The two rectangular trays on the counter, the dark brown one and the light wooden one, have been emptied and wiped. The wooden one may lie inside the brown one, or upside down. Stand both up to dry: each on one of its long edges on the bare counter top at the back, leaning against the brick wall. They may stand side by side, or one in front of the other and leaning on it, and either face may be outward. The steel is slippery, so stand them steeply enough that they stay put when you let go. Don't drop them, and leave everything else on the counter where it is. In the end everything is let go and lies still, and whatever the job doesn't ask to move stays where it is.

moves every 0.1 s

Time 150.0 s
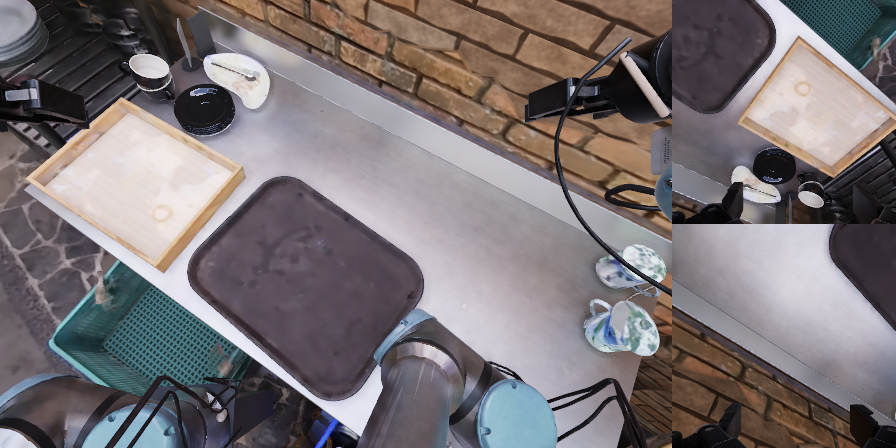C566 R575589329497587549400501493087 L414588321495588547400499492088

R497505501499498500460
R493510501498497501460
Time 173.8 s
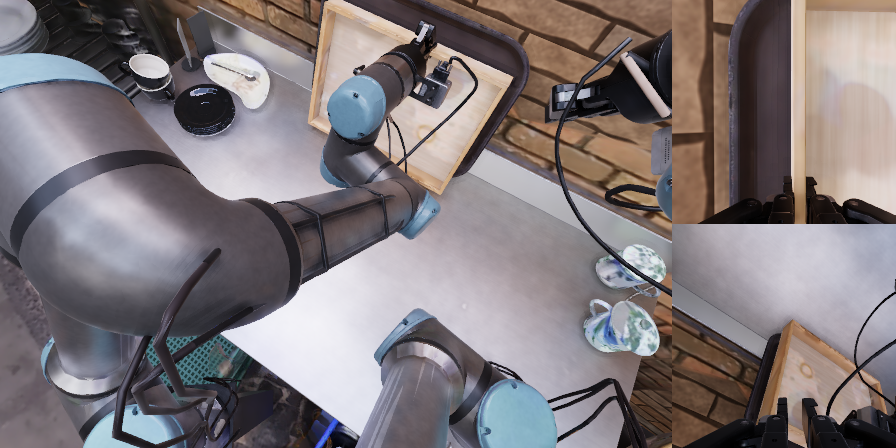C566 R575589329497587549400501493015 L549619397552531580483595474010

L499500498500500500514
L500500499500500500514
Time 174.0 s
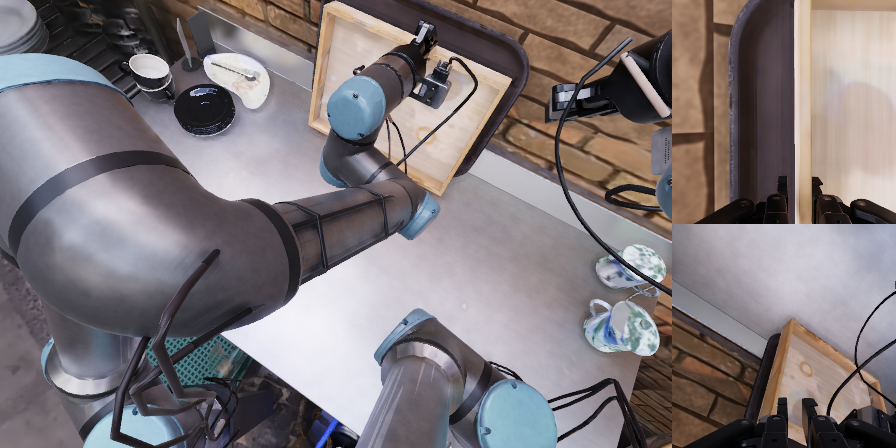C566 R575589329497587549400501493015 L549619397552531580483595474019

L500500499500500500505
hold
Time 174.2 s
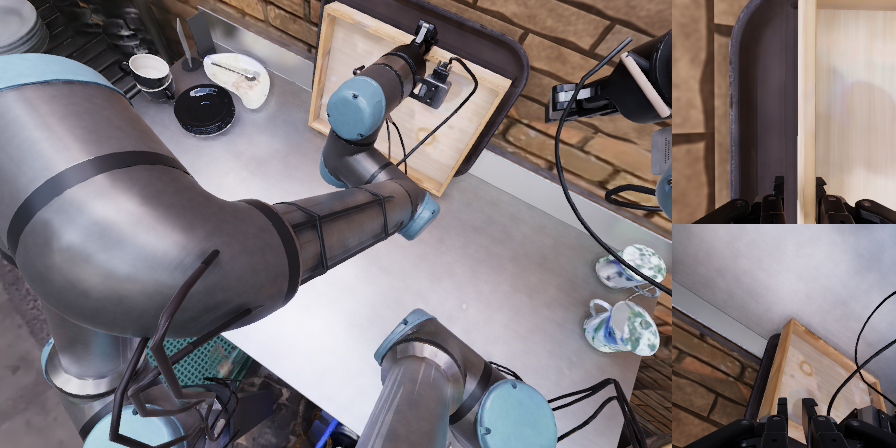C566 R575589329497587549400501493015 L549618397552531580483595474024

hold
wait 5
L497499496500500500516
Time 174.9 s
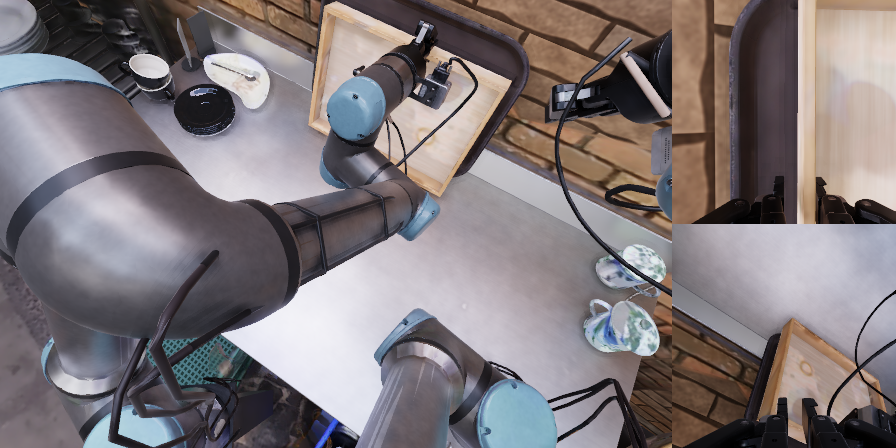C566 R575589329497587549400501493015 L549618397552531580483595474024

L494497491500500500516
L488493481500500500516
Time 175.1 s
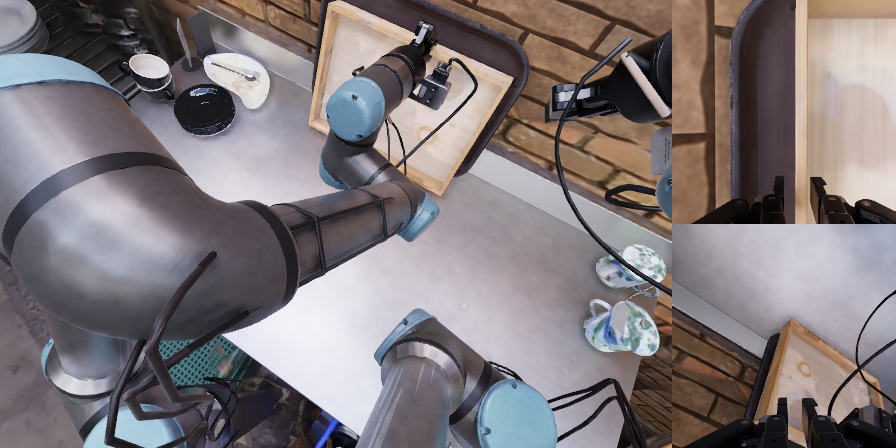C566 R575589329497587549400501493015 L549618396552531580483595474031

L482489473500500500516
L473483459
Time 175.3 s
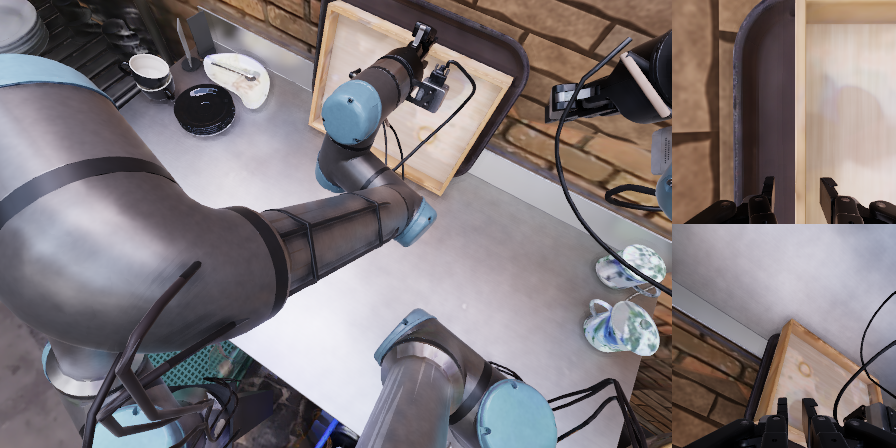C566 R575589329497587549400501493015 L547617393552531580483595474040

L465478447
L462473443
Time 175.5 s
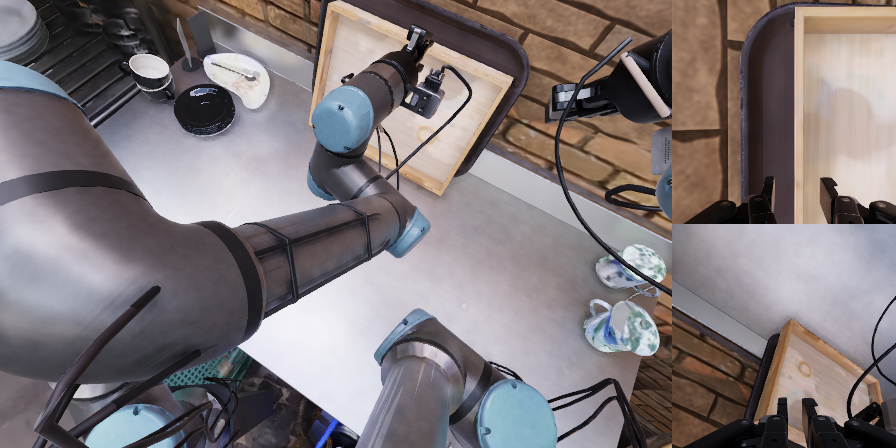C566 R575589329497587549400501493015 L543614387552531580483595474040

L462470443
L469473454
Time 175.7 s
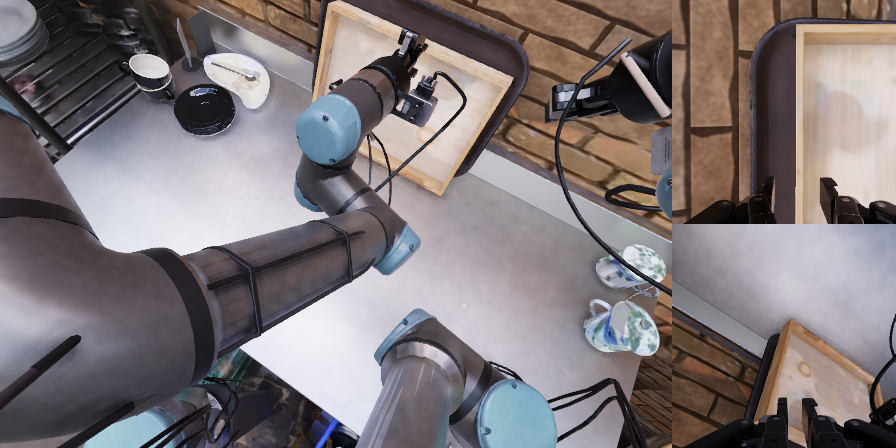C566 R575589329497587549400501493015 L538611380552531580483595474040

L476478464
L484485477
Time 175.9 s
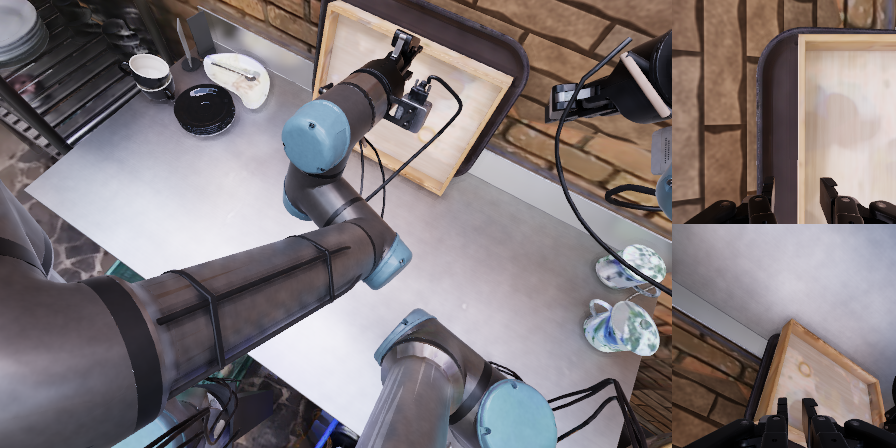C566 R575589329497587549400501493015 L535608376552531580483595474040

L490491486
L495496493
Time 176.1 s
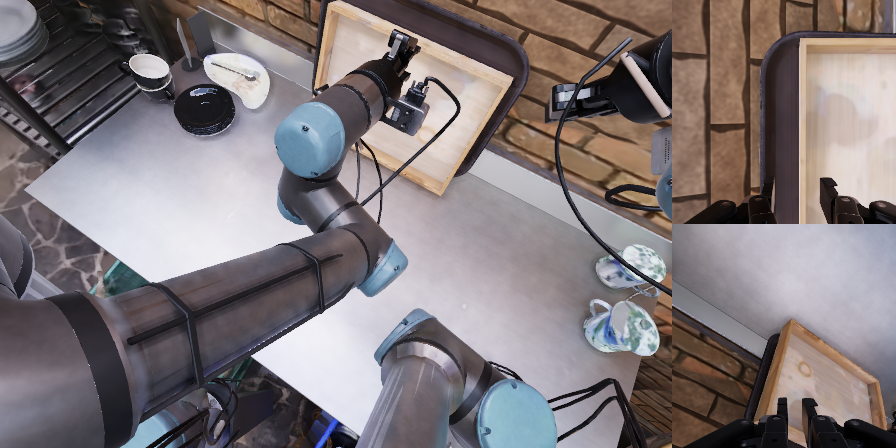C566 R575589329497587549400501493015 L534606374552531580483595474040

L497498497
hold
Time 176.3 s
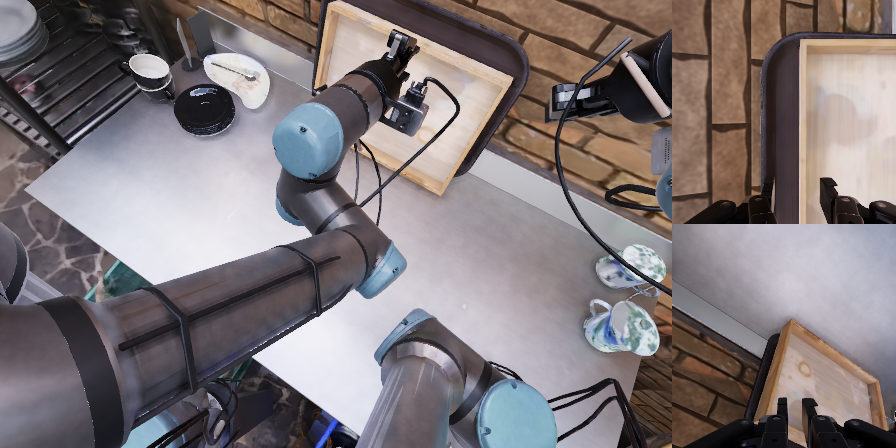C566 R575589329497587549400501493015 L534606373552531580483595474040

hold
hold
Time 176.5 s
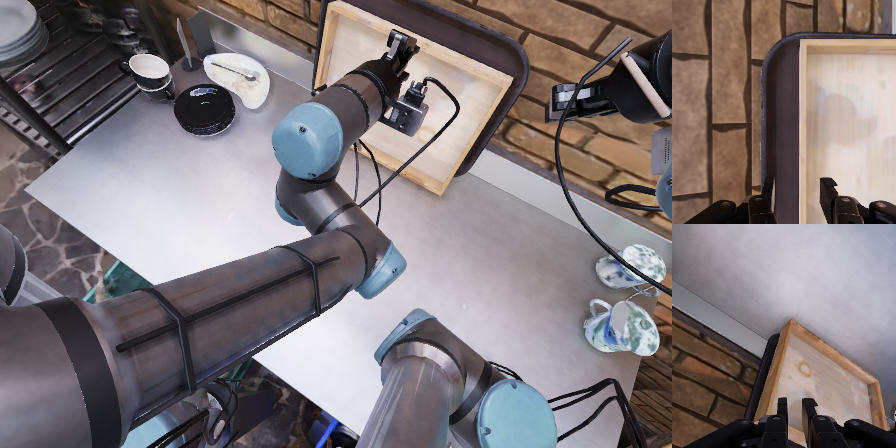C566 R575589329497587549400501493015 L534606373552531580483595474040

hold
hold
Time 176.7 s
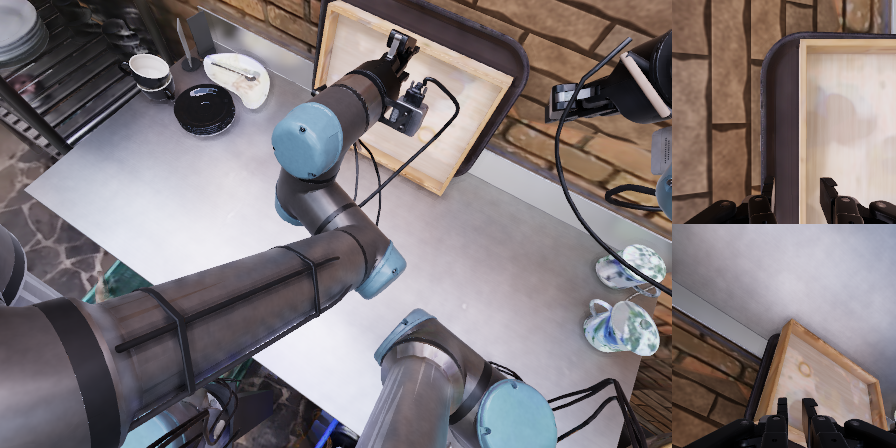C566 R575589329497587549400501493015 L533606373552531580483595474040

hold
hold
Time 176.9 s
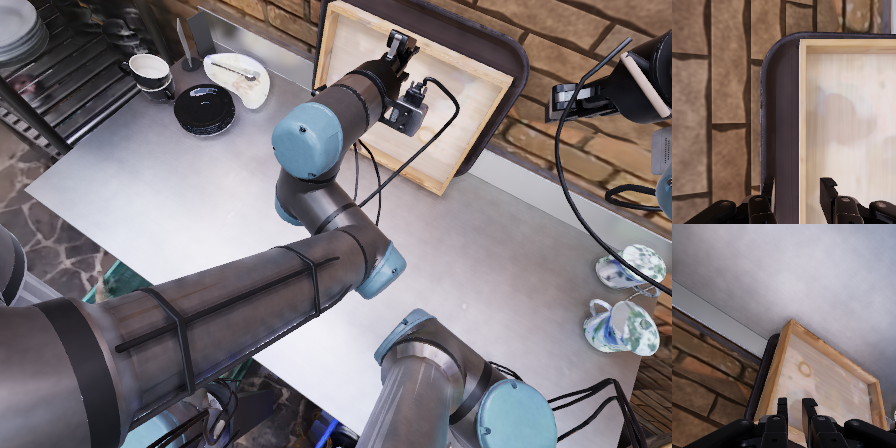C566 R575589329497587549400501493015 L533606373552531580483595474040

hold
hold
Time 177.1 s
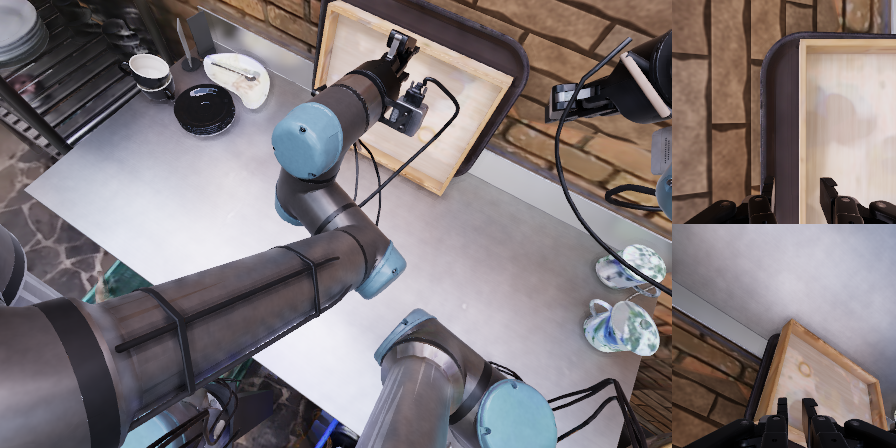C566 R575589329497587549400501493015 L533606373552531580483595474040

hold
hold
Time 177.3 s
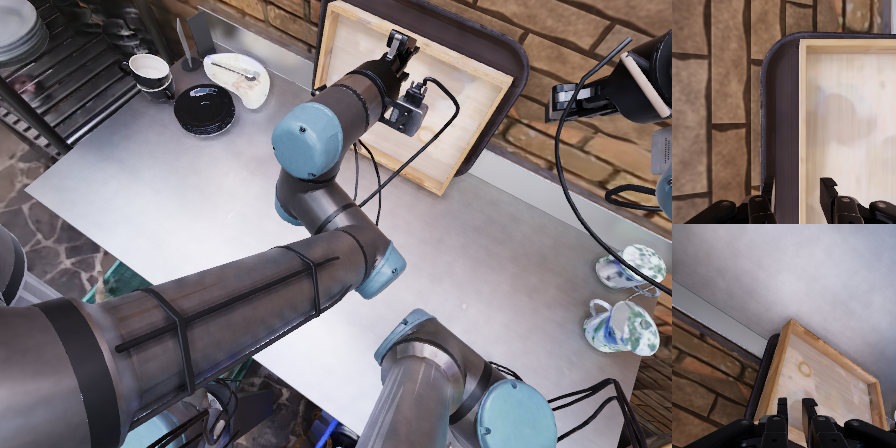C566 R575589329497587549400501493015 L533606373552531580483595474040

hold
hold
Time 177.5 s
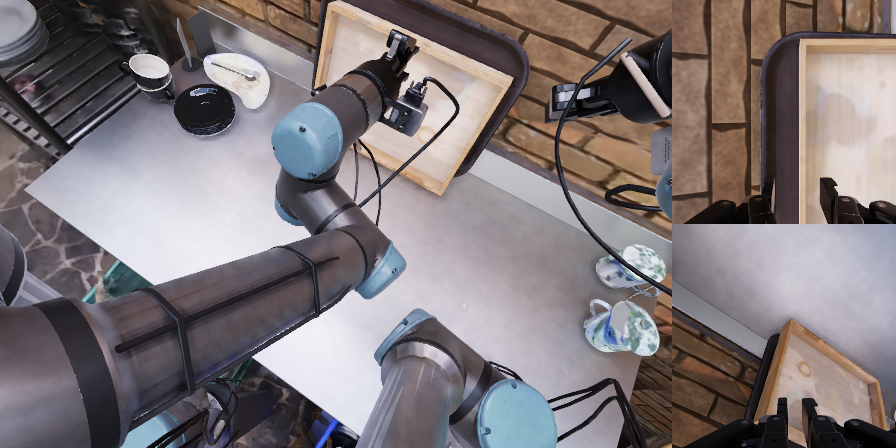C566 R575589329497587549400501493015 L533606373552531580483595474040

done
